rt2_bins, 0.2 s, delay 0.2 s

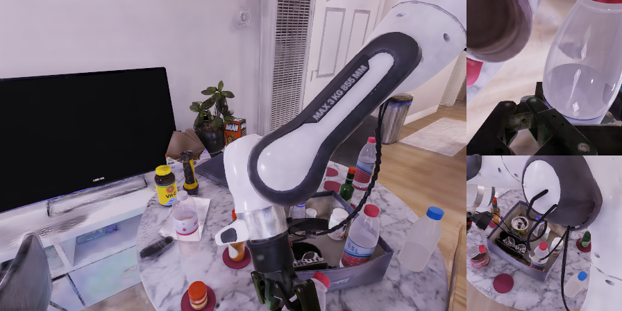R 353 409 156, -57 23 -79, -79 10 61, 66. Camera 280 617 600, 63 -63 -46, -71 -70 -2

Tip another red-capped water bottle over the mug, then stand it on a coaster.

0 113 105 131 78 126 132 181
